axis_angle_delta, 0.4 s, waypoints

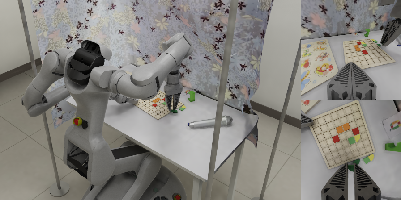R 510 -28 38, 0 0 -100, 88 -48 0, 22. L 451 194 19, 75 -25 -61, -32 -95 0, 0. Camera -855 -990 1234, 64 52 -56, 63 -77 0

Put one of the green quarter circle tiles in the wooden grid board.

right position: -0.4 5.5 0.0; rotation: 0.03 -0.01 1.00 11.9; gripper: 1.9
left position: 0.0 0.0 0.0
